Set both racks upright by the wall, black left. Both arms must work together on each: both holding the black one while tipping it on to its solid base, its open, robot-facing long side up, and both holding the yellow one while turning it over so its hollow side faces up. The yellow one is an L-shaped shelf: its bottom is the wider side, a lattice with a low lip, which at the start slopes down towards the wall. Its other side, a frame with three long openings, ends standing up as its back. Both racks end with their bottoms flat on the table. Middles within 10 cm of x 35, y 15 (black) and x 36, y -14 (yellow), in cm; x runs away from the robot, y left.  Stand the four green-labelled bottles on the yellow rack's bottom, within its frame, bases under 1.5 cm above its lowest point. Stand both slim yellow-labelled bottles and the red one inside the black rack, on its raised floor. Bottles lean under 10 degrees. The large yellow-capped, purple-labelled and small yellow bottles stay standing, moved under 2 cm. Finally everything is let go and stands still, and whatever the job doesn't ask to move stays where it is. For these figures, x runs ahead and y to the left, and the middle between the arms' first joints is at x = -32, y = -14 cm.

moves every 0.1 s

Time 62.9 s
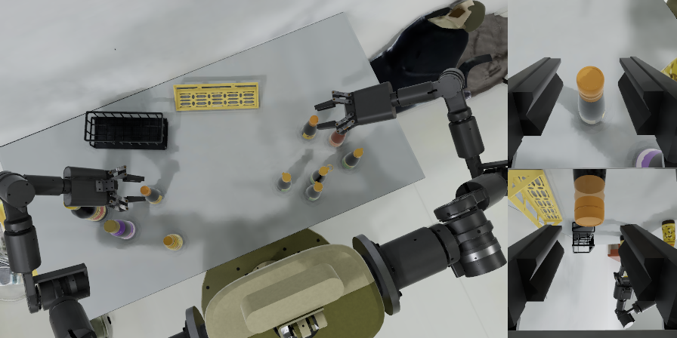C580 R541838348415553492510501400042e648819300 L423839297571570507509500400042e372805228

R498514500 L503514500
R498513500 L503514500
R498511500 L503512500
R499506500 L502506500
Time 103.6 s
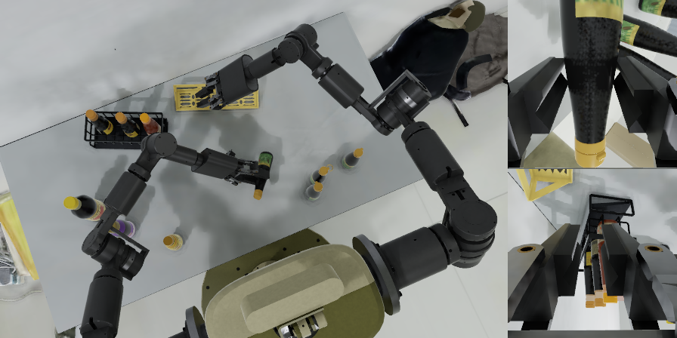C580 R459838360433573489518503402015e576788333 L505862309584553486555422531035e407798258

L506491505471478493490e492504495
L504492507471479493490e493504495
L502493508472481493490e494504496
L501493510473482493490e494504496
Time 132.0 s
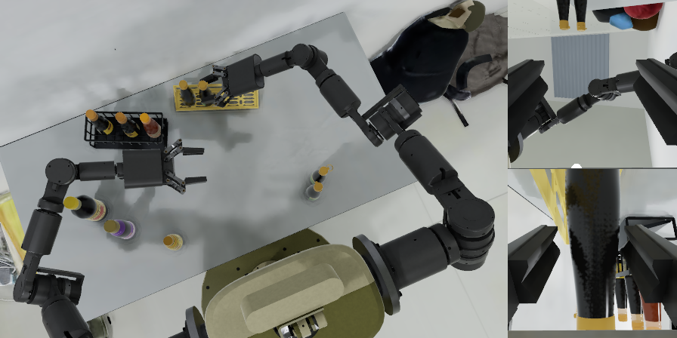C580 R459859374421561492509499400051e572795328 L468820311597524511489500599062e369798233

R500500500500500500508
hold
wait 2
R502495500
R505489501
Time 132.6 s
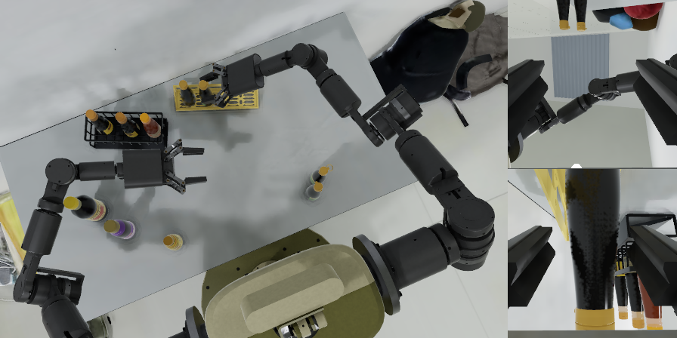C580 R459857375421561493509500400054e573796328 L468820311597524511489500599062e369798233

R507488501
R507488501
R507488500
R506488501
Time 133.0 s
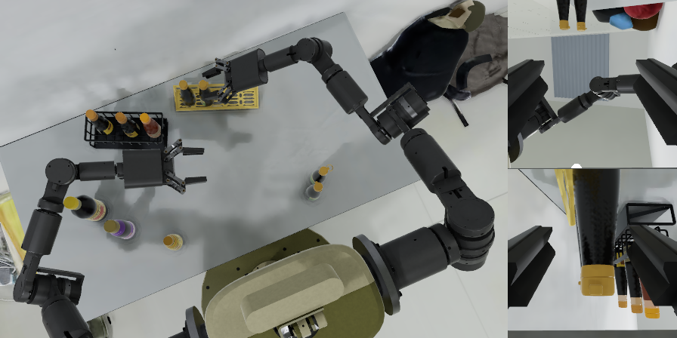C580 R461851375421561493509500400054e578796329 L468820311597524511489500599062e369798233

R506489501
R506488501
R507487501
R507487501
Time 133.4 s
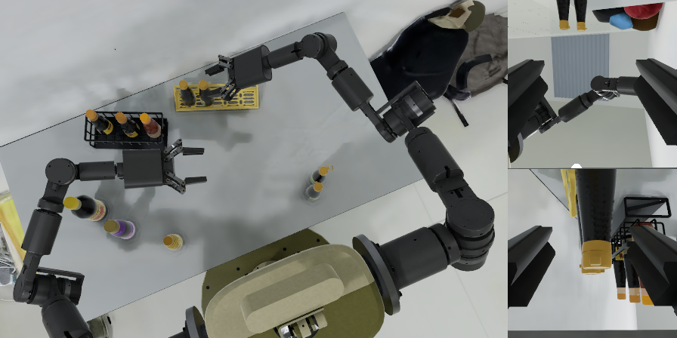C580 R464845376421561493509500400054e581797331 L468820311597524511489500599062e369798233

R506488501
R506488501
R504493500
hold
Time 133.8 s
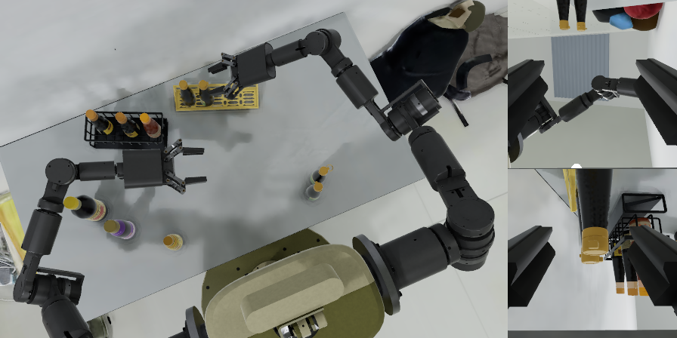C580 R466843375421561493509500400054e584797332 L468820311597524511489500599062e369798233

hold
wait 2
R508504497500498500500e506503500
R532515486500491499500e523509501
R564527470500483498500e544516501
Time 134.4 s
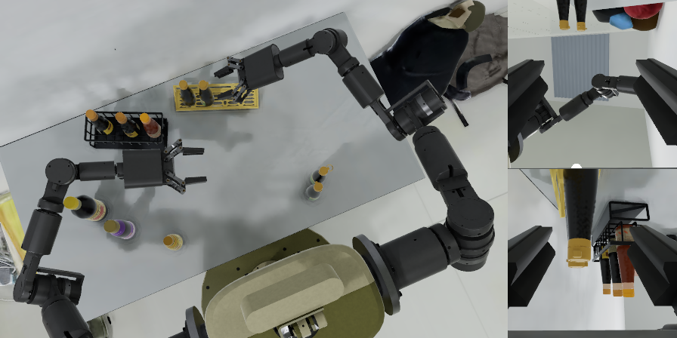C580 R475846371422561485519501402054e591799332 L468820311597524511489500599062e369798233

R592533453500477498500e563520497
R610531436499471499500e575518492
R620522422497468501500e579511488
R621509416496468504500e577504483
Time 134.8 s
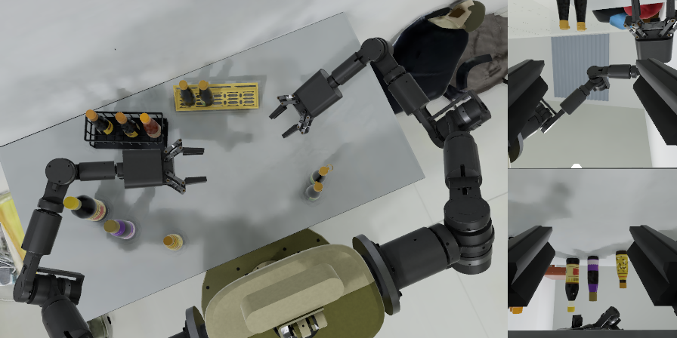C580 R521856341435560453560501420054e619805328 L468820311597524511489500599062e369798233

R611498421494471505500e567498482
R588491436494477504500e550493485
R553491461496486503500e530494491
R520496485498495501500e511497496
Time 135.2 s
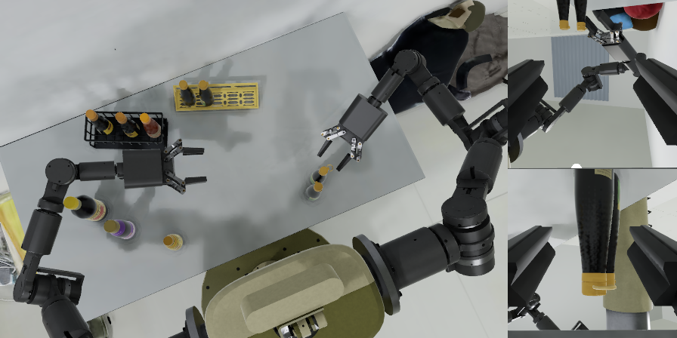C580 R551854319449554433580501440054e638803323 L468820311597524511489500599062e369798233

R504499497
hold
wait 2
R496503496
R493506492
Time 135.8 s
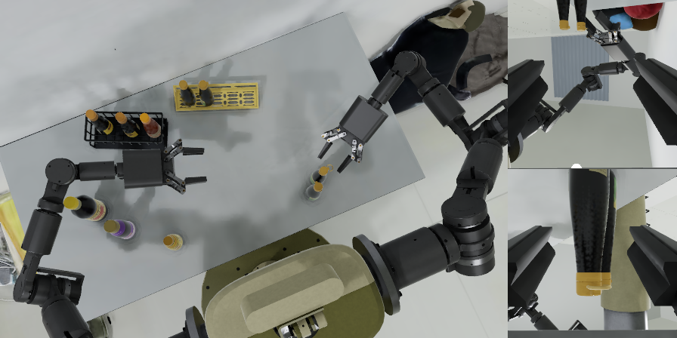C580 R551854317449553432580501440054e639804322 L468820311597524511489500599062e369798233

R493508491
R493508490
R494506492
R494506493
